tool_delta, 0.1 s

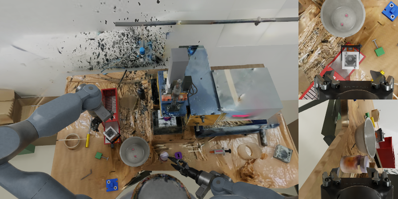R 125 1134 219, -72 47 51, -31 -87 38, 66. L -228 1002 378, 2 100 -3, -70 -1 -72, 88. Camera 1187, 0 88 47, 100 -1 0

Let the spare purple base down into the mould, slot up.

R501499500500501550498 L500500500500500500501
